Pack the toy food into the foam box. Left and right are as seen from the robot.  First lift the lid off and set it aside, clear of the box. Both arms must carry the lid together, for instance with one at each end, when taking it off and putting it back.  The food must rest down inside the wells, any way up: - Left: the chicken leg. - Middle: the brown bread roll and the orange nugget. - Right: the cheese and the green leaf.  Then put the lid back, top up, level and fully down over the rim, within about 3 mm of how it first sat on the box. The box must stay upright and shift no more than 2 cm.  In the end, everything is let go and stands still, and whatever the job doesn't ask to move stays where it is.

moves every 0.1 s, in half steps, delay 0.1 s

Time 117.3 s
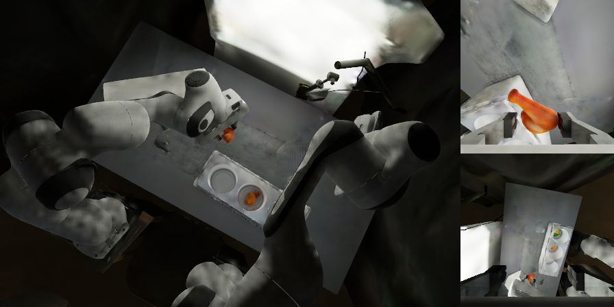C580 R567716287483598505468500405076e494666197 L496787319525593473580497561050e405672277

L479466401521492525500
L481486401521492525500
L482502405523490523500
L488512409525490521500
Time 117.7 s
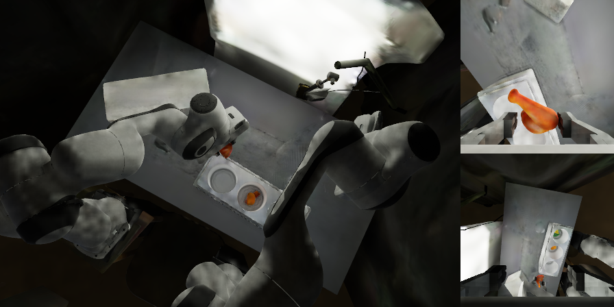C580 R567716287483598505468500405076e494666197 L494784304515597481579500562050e403668264

L493508438519490515500
L494512448519492513500
L496516458518492511500
L498518460518492511500
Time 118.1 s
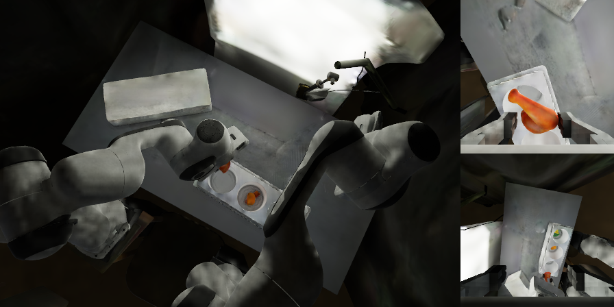C580 R567716287483598505468500405076e494666197 L492786295509599488578501563050e402668259

L501512468514492509500
L505512472512492507500
L507512478512492505500
L507514480510494504500
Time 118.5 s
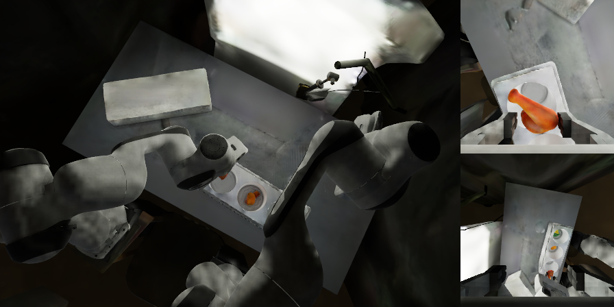C580 R567716287483598505468500405076e494666197 L491790290504600494576501565050e402668258

L509514480508494504500
L511514482508494504500
L513514483508494504500
L513514483506494504500
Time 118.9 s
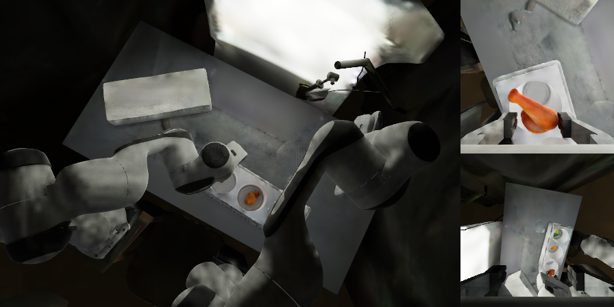C580 R567716287483598505468500405076e494666197 L491792287502600497576501565050e403668258

L513514483506494502500
L515510487504496502500
L514508493
L514504495
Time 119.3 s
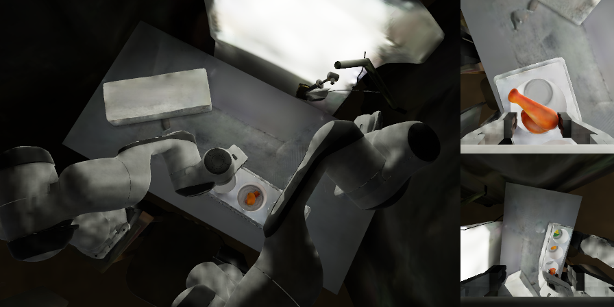C580 R567716287483598505468500405076e494666197 L490793285500600498576501565050e404668259

L514502499
L514500499
L514498499504496498500
L514498499504496498500
L514498499504496498500
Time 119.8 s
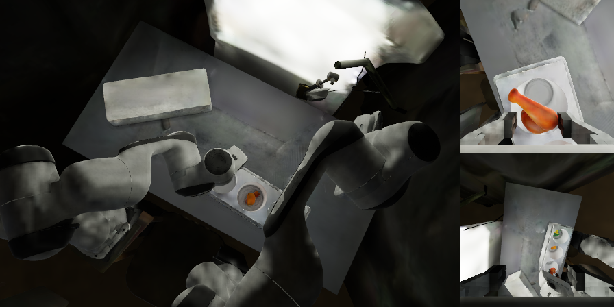C580 R567716287483598505468500405076e494666197 L491793285500600498576501565050e404668259

L512500499
L512500499
L512500499
L512500499
L512500497
L512500497
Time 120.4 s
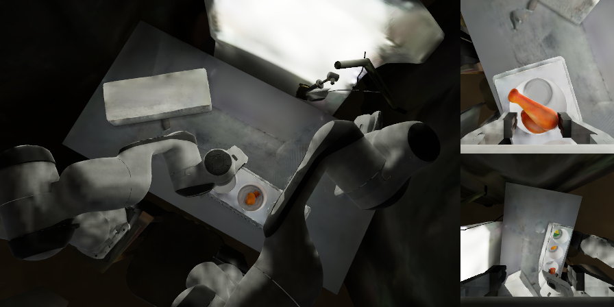C580 R567716287483598505468500405076e494666197 L491793286501600499575500566050e404668259

L510500498
L508498500
L508498502
L508498502
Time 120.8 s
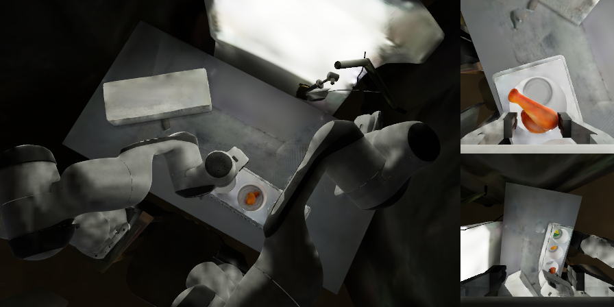C580 R567716287483598505468500405076e494666197 L491794285501600500575499566050e404668260

L508498502
L508498502
L508498502
L508498502
L508498502
L506498502
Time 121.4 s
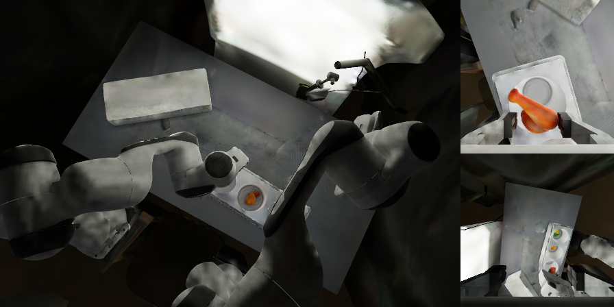C580 R567716287483598505468500405076e494666197 L492793285501600500575499567050e404668260

L504500502
hold
hold
hold
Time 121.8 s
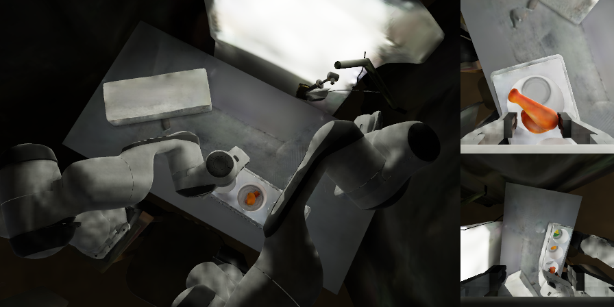C580 R567716287483598505468500405076e494666197 L492794285501600500574499567050e405668261

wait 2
L504516500
L508534498
L508532498
L508540496
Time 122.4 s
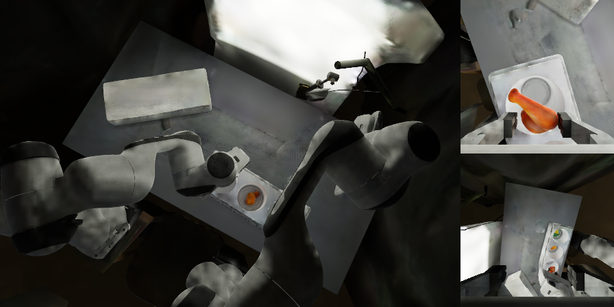C580 R567716287483598505468500405077e494666197 L493796285500600501575499567050e406669263

L506540498
L506538500
L504528498
L504524498
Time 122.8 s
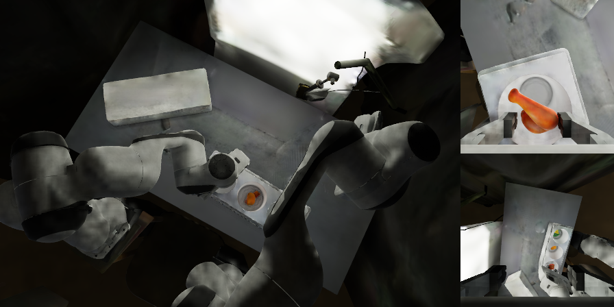C580 R567716287483598505468500405077e494666197 L493801285500600501575500567050e409671268

L504520498
L502520500
L500520500
L500520500
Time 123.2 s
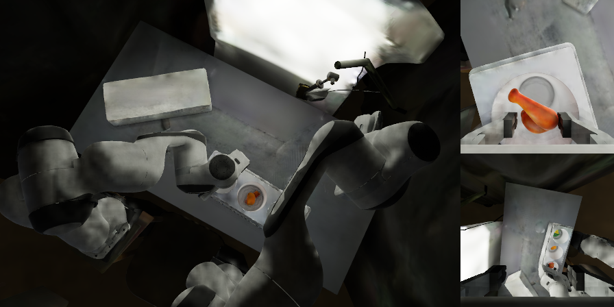C580 R567716287483598505468500405077e494666197 L493804285500600500575500567050e411672271

L500518500
L500512498
L502506498
L502502500500498498514
